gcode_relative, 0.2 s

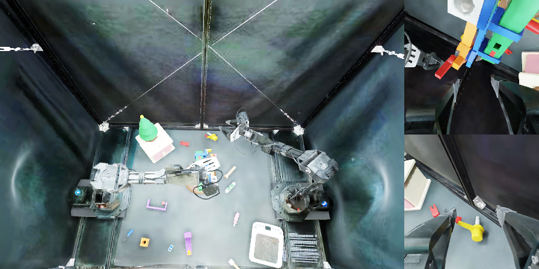R 365 -115 180, 58 72 -38, 70 -68 -24, 51. L 124 -7 289, 55 -18 -82, -30 87 -40, 39. Camera -217 19 1256, 44 -1 -90, 1 -100 2

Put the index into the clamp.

T1 G91 G1 X9.8 Y2.1 Z-14.6 A-7.2 B1.3 C-2.4 S49.8
T2 G91 G1 X0.0 Y0.0 Z0.0 A0.0 B0.0 C0.0 S40.2
